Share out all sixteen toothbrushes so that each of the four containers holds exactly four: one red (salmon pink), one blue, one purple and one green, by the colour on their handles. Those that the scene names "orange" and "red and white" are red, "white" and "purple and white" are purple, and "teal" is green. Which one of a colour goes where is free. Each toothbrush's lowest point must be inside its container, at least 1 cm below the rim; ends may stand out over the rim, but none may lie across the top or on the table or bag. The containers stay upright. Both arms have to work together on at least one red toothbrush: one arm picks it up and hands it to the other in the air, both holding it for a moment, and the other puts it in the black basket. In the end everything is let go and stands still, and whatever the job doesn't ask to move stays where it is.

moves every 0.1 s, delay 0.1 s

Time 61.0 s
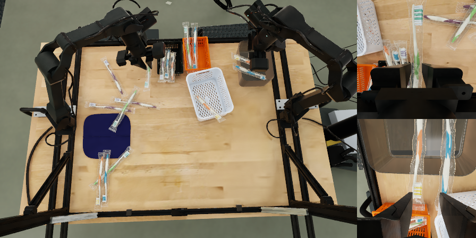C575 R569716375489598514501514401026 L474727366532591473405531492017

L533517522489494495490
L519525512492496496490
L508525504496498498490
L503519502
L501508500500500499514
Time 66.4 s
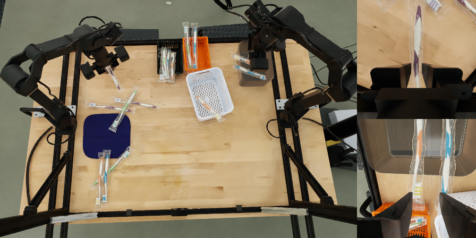C575 R569716375489598514501514401026 L430741368501600500414501449017

L542470512505506494490
L552467515507508491490
L558464517510510489490
L558464516511512489490
L559467517513513489490
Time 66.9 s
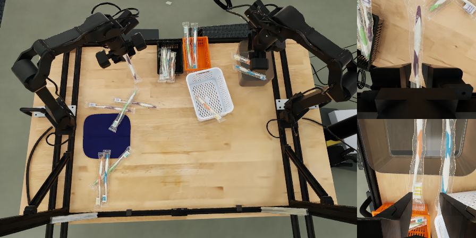C575 R569716375489598514501514401026 L453727376513599511410517460017

L560471518514513489490
L563480518515513489490
L565487519515512489490
L565498519516512491490
L565504520517512491490
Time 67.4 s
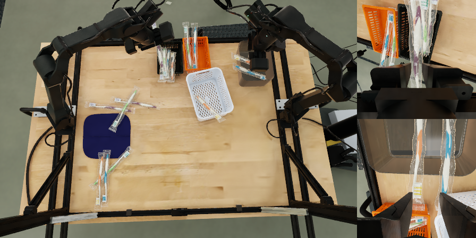C575 R569716375489598514501514401026 L484717386534589530409539488017

L564513519517511491490
L565516518516510491490
L562521518515508493490
L560523517515507494490
L544526513511505496490
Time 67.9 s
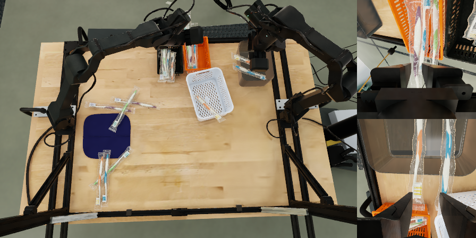C575 R569716375489598514501514401026 L515727397551573545415549517017

L531527509507504497490
L516521504504502498490
L506516503
L501509501500500500514
L500504500500500500510
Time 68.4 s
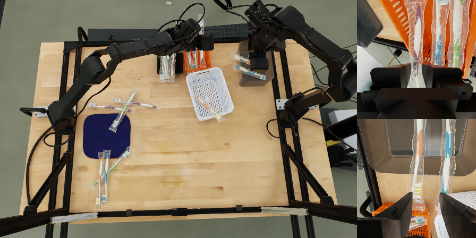C575 R569716375489598514501514401026 L525738401556567549417550526018

L500500500500500500508
hold
hold
hold
hold
